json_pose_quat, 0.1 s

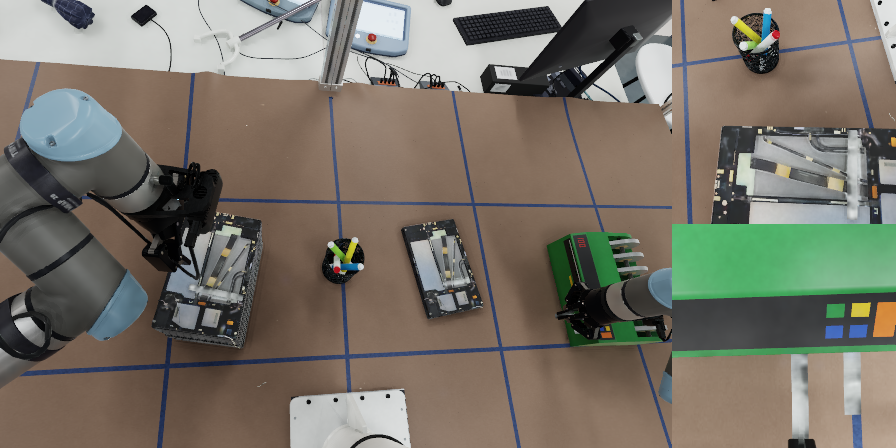R 260 -521 95, 0 -1 -100, -100 4 0, 8. L 390 308 304, -6 -25 -97, -98 19 1, 88. Camera 149 195 980, 36 -18 -92, -7 -98 17
{"right": {"position": [0.260, -0.521, 0.095], "rotation": [0.001, 0.691, -0.722, 0.003], "gripper": 0.008}, "left": {"position": [0.390, 0.308, 0.304], "rotation": [0.103, 0.632, -0.764, 0.080], "gripper": 0.088}}

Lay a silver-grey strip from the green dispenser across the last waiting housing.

{"right": {"position": [0.264, -0.492, 0.103], "rotation": [0.000, 0.692, -0.722, 0.003], "gripper": 0.000}, "left": {"position": [0.390, 0.309, 0.304], "rotation": [0.103, 0.632, -0.764, 0.079]}}
